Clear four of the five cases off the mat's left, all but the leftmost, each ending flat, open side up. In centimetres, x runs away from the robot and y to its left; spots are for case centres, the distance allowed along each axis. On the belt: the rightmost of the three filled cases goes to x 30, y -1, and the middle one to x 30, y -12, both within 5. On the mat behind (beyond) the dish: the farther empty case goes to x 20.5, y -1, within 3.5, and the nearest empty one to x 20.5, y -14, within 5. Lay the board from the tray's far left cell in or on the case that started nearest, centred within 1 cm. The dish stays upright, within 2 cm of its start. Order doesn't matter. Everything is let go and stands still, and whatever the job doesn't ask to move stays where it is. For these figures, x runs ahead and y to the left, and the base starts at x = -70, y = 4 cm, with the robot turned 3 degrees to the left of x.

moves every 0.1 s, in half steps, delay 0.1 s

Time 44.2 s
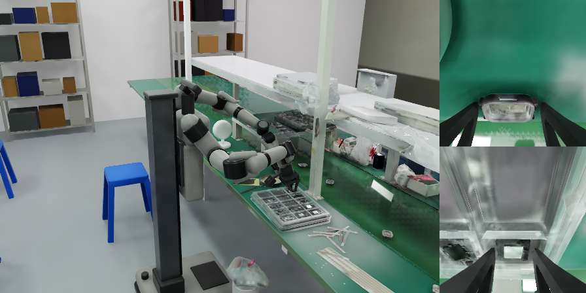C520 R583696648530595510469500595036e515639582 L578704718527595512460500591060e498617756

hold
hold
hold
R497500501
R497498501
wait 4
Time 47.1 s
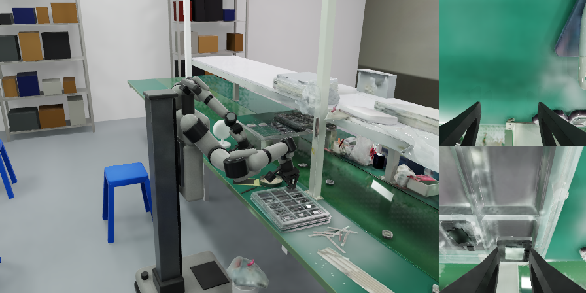C520 R583691650529595510467500594028e516637582 L541698747532593518453500588053e461599771

R503488528500486500490 L493494554
R501494527500484500490e525460507 L494494548
R500498539500478500490e533448515 L493496558499500497500
R505478557502474495490 L491494582502496496500
R510476542502484495490 L496494553
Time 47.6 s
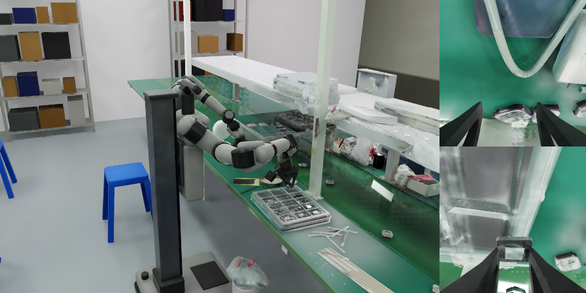C520 R582692658526596514451500587028e523628586 L538698762533592519451499587052e455597772

R506496536500482500490 L503496546499498497493
R509498548500474500490 L511498558499498497493
R506500545498476499490 L514496561
R509500552500474500490 L506498525
R516502560500470500490
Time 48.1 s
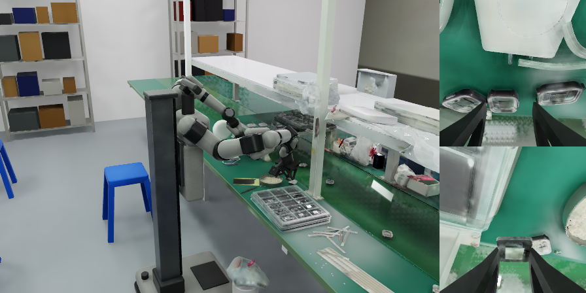C520 R585690670523595521434500575028e532617595 L538698777533592522448498585044e454598772

R515500549498476499490 L504498495
R511502543500480500490 L504496495
R513504539501482503490e524468548 L502496496
R516502538500482500490e525464551 L501496498
R513500530498484499490 L501498498
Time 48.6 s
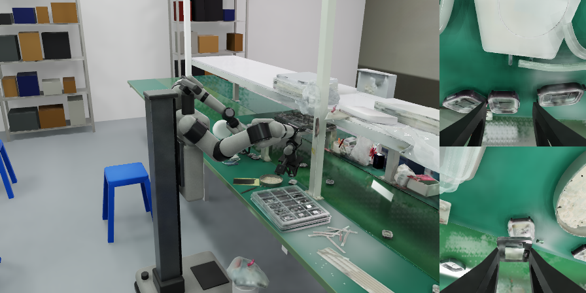C520 R588691680519595524422500563028e539612605 L539698776534592521448499585044e454598772

R513494526501488498490
R509500519500492500490
R504506515500494500490
R502508514500494500490
R500506513502494501490e505482522
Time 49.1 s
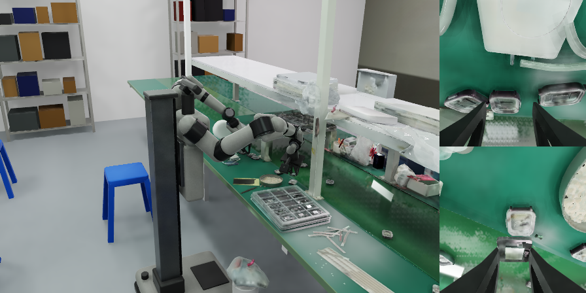C520 R591691684518595525417501556028e542608612 L539698776534592521448499586044e454598772

R502504514e505478522
R502502510500494500490
R502500514500492500490
R504500511
R501498507
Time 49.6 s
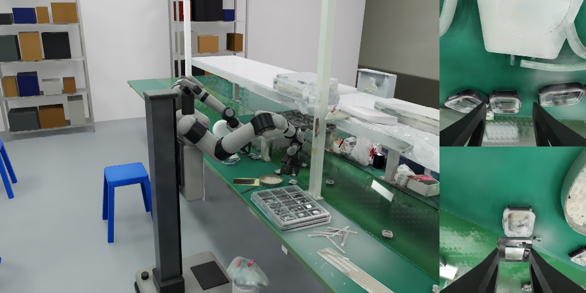C520 R592693686517595525415501553028e543607616 L539698776534592521448499586044e454598772

R498500505
R498498505
R498498505
R498498505
R498498504
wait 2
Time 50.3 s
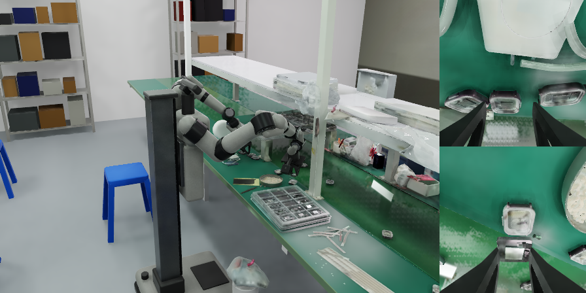C520 R592693687517595526415501553028e543607616 L539698776534592521448499586044e454598772

hold
R499508502 L504508502
R498518504 L509518504
R497524501 L511526505
R500524500 L512524508
R501514498 L508514506
R501514498e503488512 L508506506
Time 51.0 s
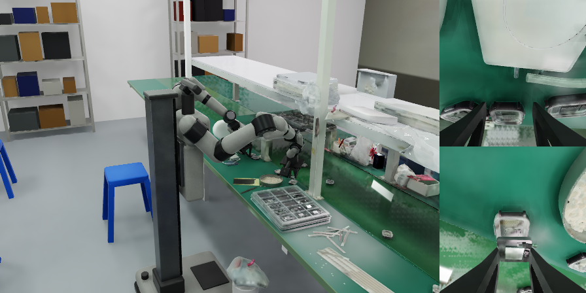C520 R591697688515595527415499552028e544608617 L540702776534592520449500586044e457600773

R503514497e503486512 L511502509
R499514497 L511502509
R500506500 L509502509
R501506498 L507502508
R501504498 L509502509
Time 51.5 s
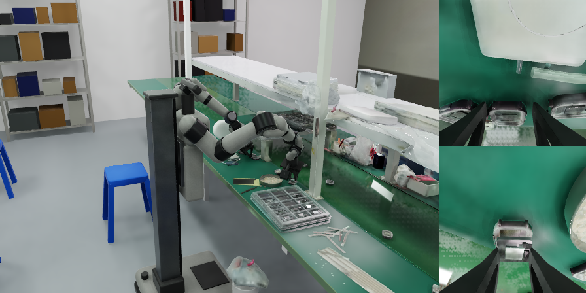C520 R591700688516595527415500552028e545608619 L543703777534592521449500586044e459601773

R501506498 L507502508
R499508497 L507502508
R502508496 L506502507
R502504496e501490507 L504502506
R503502497e501490507 L500502504
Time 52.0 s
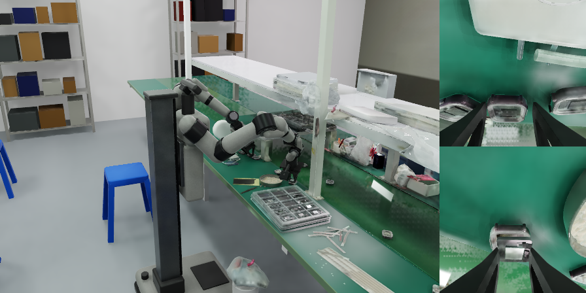C520 R591701688516595527415500552028e545608619 L545703779535591521448500586044e460602773

R502500495 L499502502
R500500496
R500500496
R500500496
hold
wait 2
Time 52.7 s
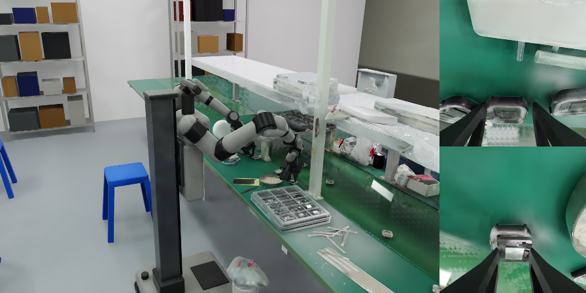C520 R591701688516595527415500552028e545607620 L545703779534592521449500586044e460602773

hold
R502498496 L499498502500498500484
R505498494 L499500502500498500484
R504498495500498500515 L499500502500500500492
R502500496500498500515 L500500500500500500493
R502500496500498500512 L499500502500498500493
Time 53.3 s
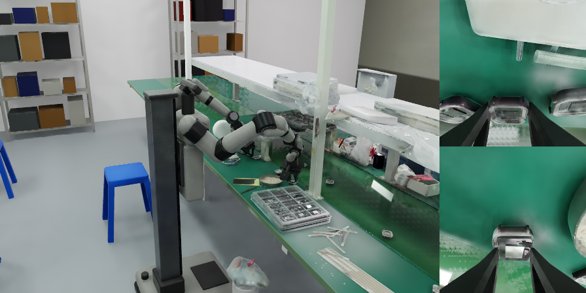C520 R591701688517595526415501552035e545607620 L545703779534592521448500586036e460602773

R502496501 L499498502500498500493
R501496503
R501496503
R501496503
R496474494503500497500 L494484495
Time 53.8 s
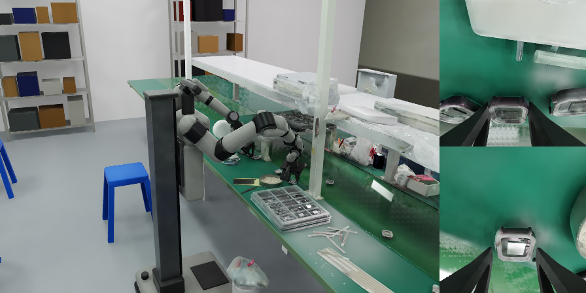C520 R591702687516595526414501551041e544606618 L545703779534592521448500586036e460602773

R492452488506500496500 L487468490
R491442481506502496500 L487466461500504500490
R496446476505504494500 L490474440
R495464478504504495500 L490486440500504500504
R493476462502514496500 L494492440498506499500
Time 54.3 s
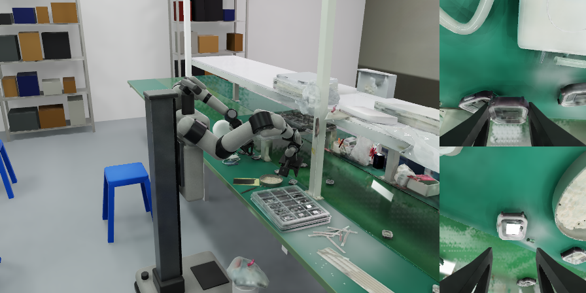C520 R589692684518593531415499552041e540605610 L542699770535592520451500587036e457599772

R489482442498522499500 L493494439500504500490
R483482435501526503500 L493494424500504500490
R493484462503518499500 L496496447500504500504
R491484463503518499500 L500496447500506500500
R485486447500522500500 L497496439501504498490
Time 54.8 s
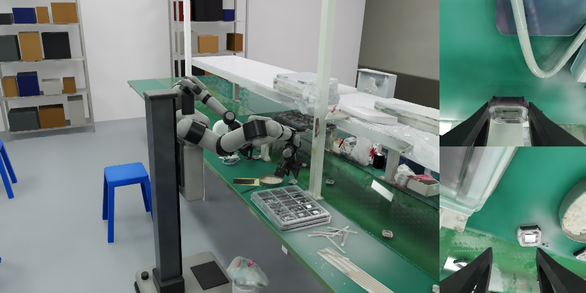C520 R587689671523593527424500565041e533609597 L541699756535592518454500589036e458598771

R483484437502528501500e448594426 L494496416500508500490
R490484465503518499500e464576453 L497496444499506502504
R489486466505516498500 L510496450500504500500
R483492446500522500500 L518496440501504498490
R479488440504528502500 L518498418498508499490
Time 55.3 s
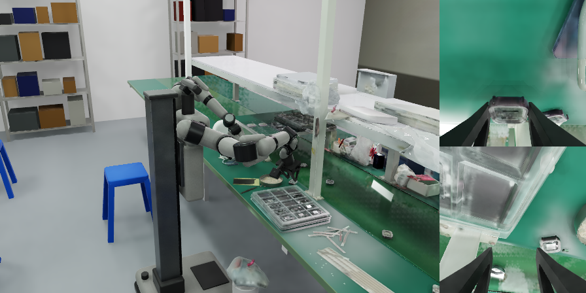C520 R583687658528594520437502578041e524625585 L541698743536591518457499590036e462599771

R490488465504518500500 L511496441497506501504
R498498486504506500500 L526496453499506502500
R495506496 L542496451500506500490
L552496438498508499490
L530500459499504502504
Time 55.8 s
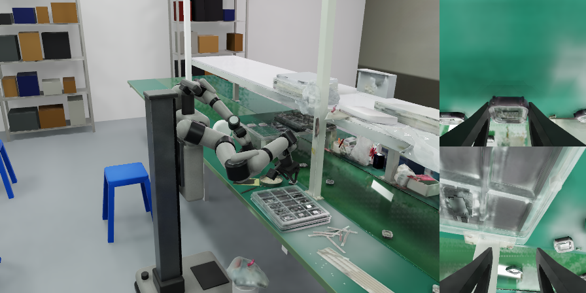C520 R582685651531593519445501584041e517639582 L549698729537591515462500593036e472602769

L537500471500504500500
Re499488497 L553500471500504500490
Re501486498 L568498463500506500490
L539498467499506502504
L539500472499506502500
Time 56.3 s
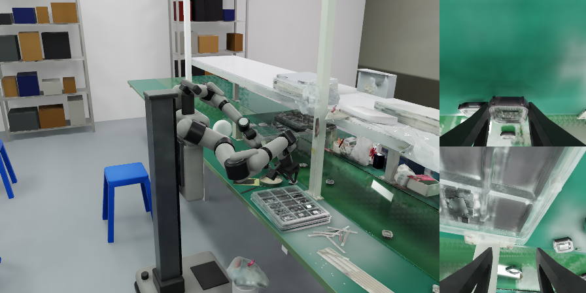C520 R581685651531593519445501583041e517638582 L561698722539591514465500594036e483606765

R503496503 L553500471501506503490
R502496501 L570496466
L539498467500506500504
L537502471
L553500471499506502490
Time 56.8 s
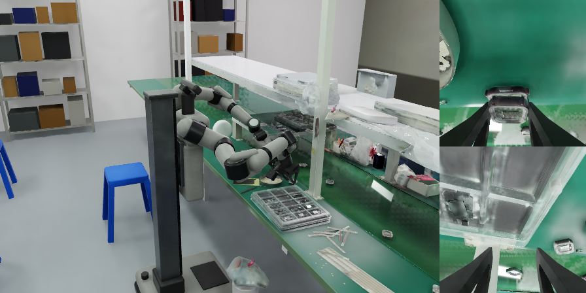C520 R581685651531593519445501584041e517638582 L574699716538591513469499595036e493611759

L571496464498506499490
L543496469498506499490
L543498469500508500504
L556498468500508500500
L574494463499506497490
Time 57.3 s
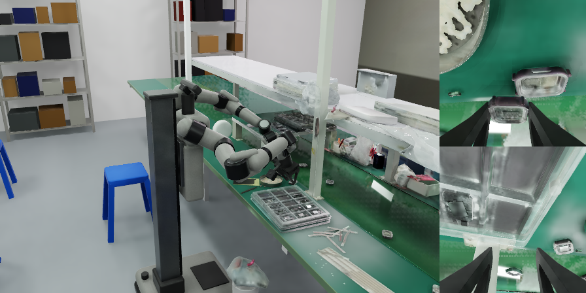C520 R581685651530593519445501584041e516638582 L588699712538592512472499596036e502615751

L543496463499508497490
L540498465500508500490
Re500488500 L550498468500508500504
Re500486500 L556494468
R497506501 L542496462498508499490
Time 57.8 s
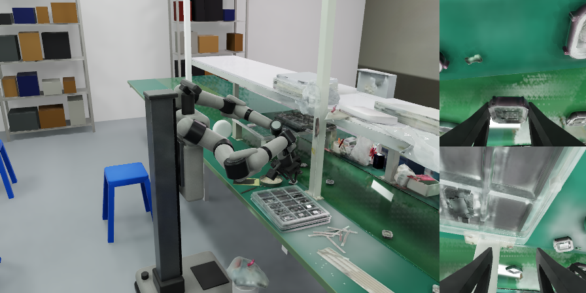C520 R582684651532593519445502584041e516637581 L601698706539591511475499597036e510619739

R495508502 L525498474498506499490
R501494503 L518506484
R502494501 L516512485498504499504
R502496501 L513514486
L511510485500502500490
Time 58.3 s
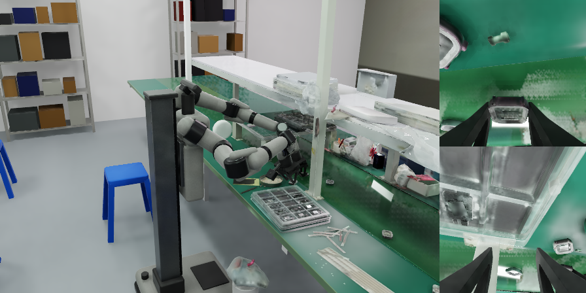C520 R581685651530593519445501584041e516637581 L606700703539591510478499597036e513622732

L510506487
L507504490
L503504493498504499504
L502504495
L502506496500502500490
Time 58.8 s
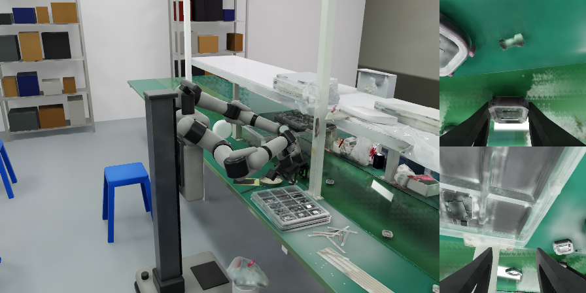C520 R581685651530593519445501584041e516637582 L607703701539591509478499598036e515623728

L501506494
L501502494498502499504
L501502494
L501500494
L500500496498500499490
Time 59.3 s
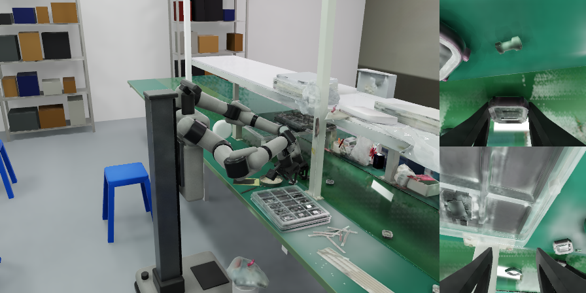C520 R581685651530593519445501583041e516637582 L608704702539591509478499598036e515624727

hold
L500500496500502500504
L499500493
hold
L499500497500500500519
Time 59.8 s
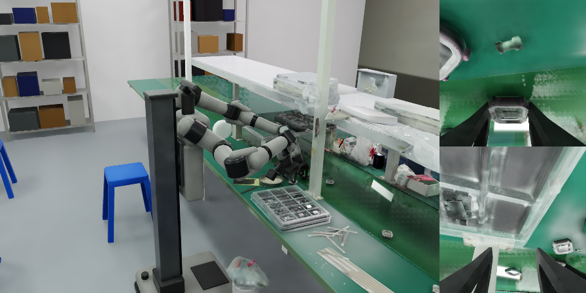C520 R581685651530593519445501583041e516637582 L608704702540591509479499598036e515624727

L499500497500500500519
L500498500500500500513
L501496498
L489476499
L476456500
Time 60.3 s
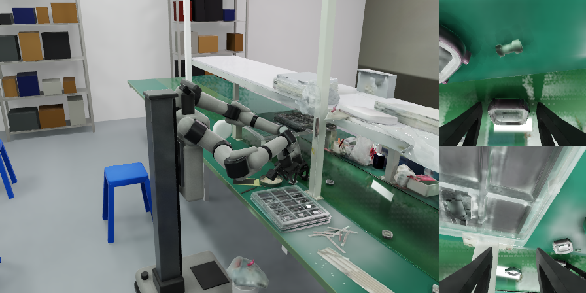C520 R581685651530593519445501583041e517637582 L606704699539592507480501598053e513623730

L458460525503502499500
L447476553504504495500
L437490561505506498500
L438492559505506498500
L442486550503506497500
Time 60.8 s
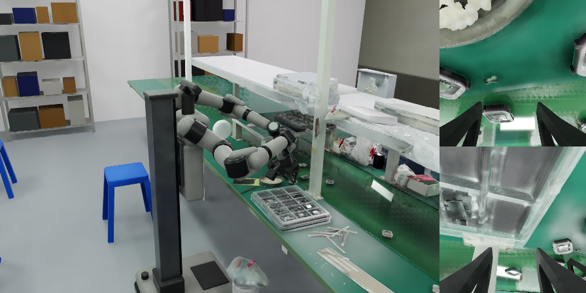C520 R581685651530593519445501583041e516637582 L593699704540591506487499599053e507618744

L438490544502506496500
L463492534
L462492535502504496500
L451490535502508496500
L435494545503510497500
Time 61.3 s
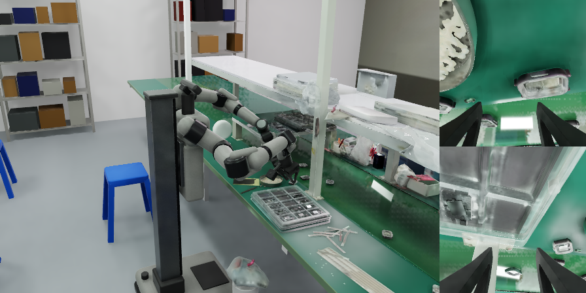C520 R581685651530593519445501583041e517637582 L577699710542591502495500600053e496611756

L466492540
L466490535504502495500
L454490534504506495500
L434494542503510497500
L465492539
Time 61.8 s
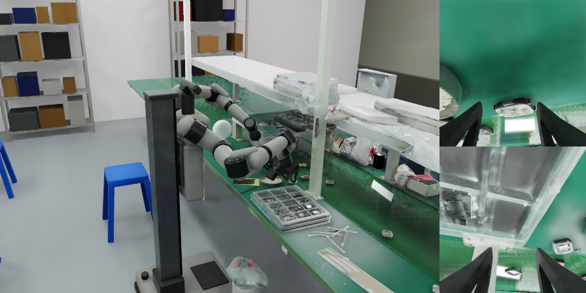C520 R581685651530593519445501583041e517637582 L565699717543590501500498600053e487607762

L468490536502504496500
L457490537503508495500
L438494549504510495500
L465492539503504497500
L474488543503506497500
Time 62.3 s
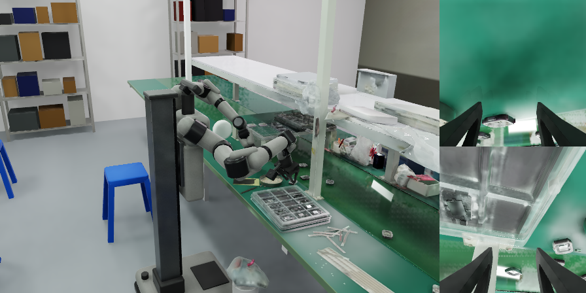C520 R581685651530593519445501583041e516637582 L553699725544590500507497600053e475602767

L466488550503512495500
L453494569504512495500
L471496548503506497500
L485490548503508497500
L482490558503516497500
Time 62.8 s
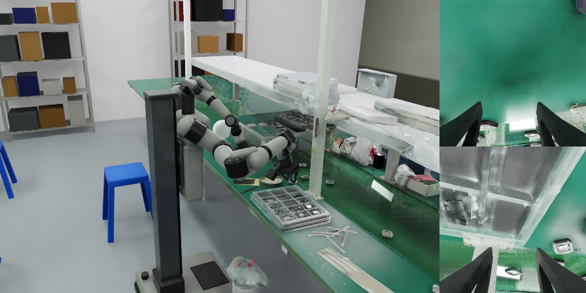C520 R581685651530593519445501583041e516637582 L545699735547588496515496599053e465598769

L475494583505518498500
L486496564504508500500
L492494560503508499500
L494494566502516496500
L493496592506516496500
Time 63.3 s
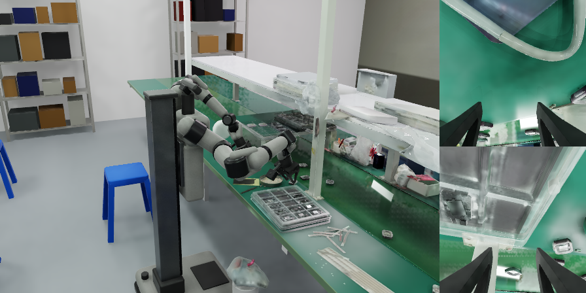C520 R581685651530593519445501583041e516637582 L541698747546588489530496595053e459597770

L496496562505508498500
L504494548503506499500
L509496548501508498500
L513498559503508497500
L512496541502508496500
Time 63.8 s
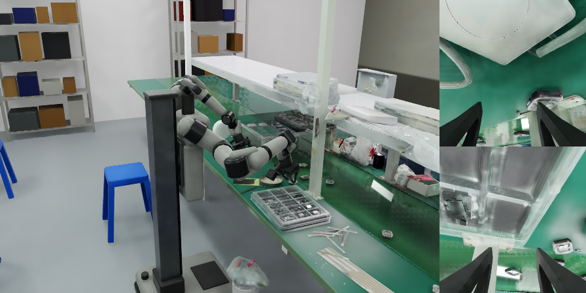C520 R581685651530593519445501583041e516637582 L540699762546588487538494592053e458597771

L511492520
L514494517
L518494519
L519494522
L515494516
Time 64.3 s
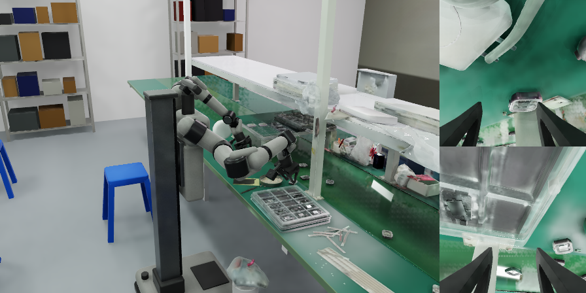C520 R581685651530593519445501583041e516637582 L542699767546588486540494592053e459598771

L514494513
L514494513
L513494515
L513494515
L512492512
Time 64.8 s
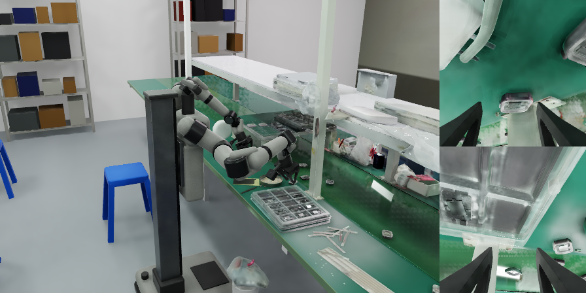C520 R581685651530593519445501583041e516637582 L544699770546588486540494591053e461599771

L509492509
L508492506
L506494505
L506494505
L505494504
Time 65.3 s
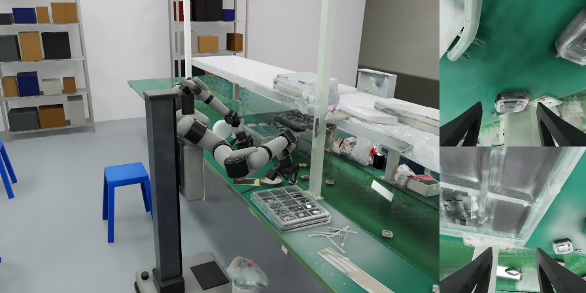C520 R581685651530593519445501583041e516637582 L545699771546588486540493591053e461600771

L503496503
L502496501
L502496501
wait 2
L503502499
L505504498
L508506497
L505506498
L504506500
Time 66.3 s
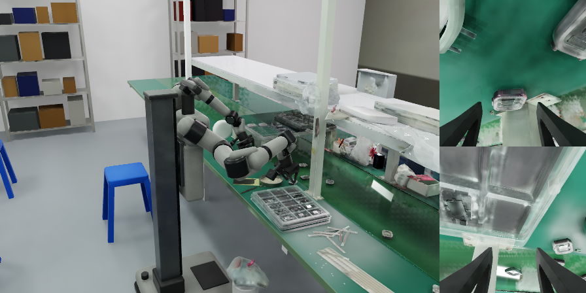C520 R581685651530593519445501583041e516637582 L546699770547587486540493591053e462600771

L506506501
L507508499
L503506497
L505506498
L507506499
